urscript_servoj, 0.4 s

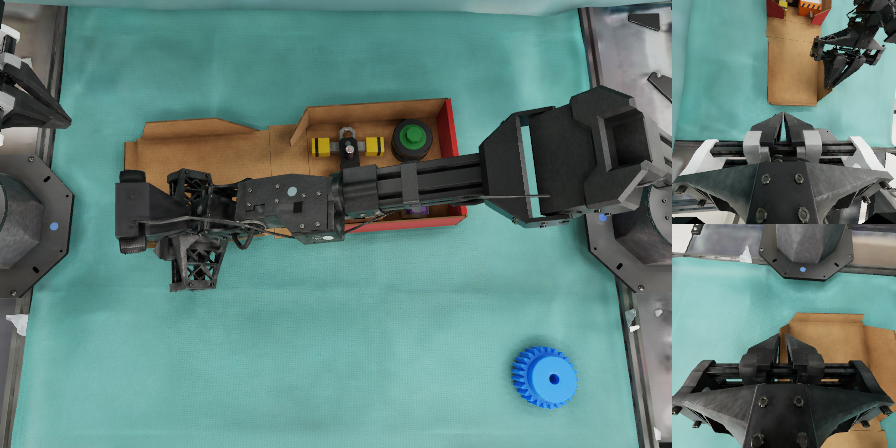R joints 1 52 -31 8 23 -10, -30 234 53, -8 72 -69, 100 10 -1, 8. L joints 84 -41 63 -36 73 88, 112 341 145, -7 -55 -83, -98 -11 15, 0. Camera -140 10 680, 21 -2 -98, -1 -100 2
servoj([0.0209, 0.9048, -0.5403, 0.1477, 0.4045, -0.1763]) # right
rq_move(223) # right
servoj([1.4695, -0.7200, 1.0950, -0.6212, 1.2728, 1.5297]) # left
rq_move(255) # left

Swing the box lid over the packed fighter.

servoj([0.0135, 0.9038, -0.5426, 0.1444, 0.4094, -0.1757]) # right
rq_move(228) # right
